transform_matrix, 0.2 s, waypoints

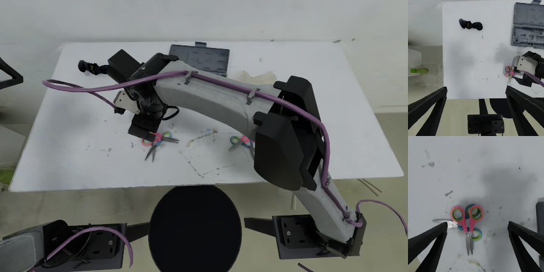R 317 147 71, 12 32 -94, 95 -30 2, 90. L 279 354 311, 48 0 -88, -1 -100 0, 90. Camera 57 0 548, 40 -3 -92, -4 -100 2
right matrix: 0.276 0.954 0.116 0.317 0.899 -0.299 0.320 0.147 0.340 0.016 -0.940 0.071; gripper: 0.090
left matrix: 0.878 -0.012 0.479 0.279 -0.013 -1.000 -0.003 0.354 0.479 -0.004 -0.878 0.311; gripper: 0.090

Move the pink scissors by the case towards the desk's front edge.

right matrix: 0.261 0.961 0.087 0.308 0.910 -0.275 0.311 0.149 0.323 -0.002 -0.946 0.065
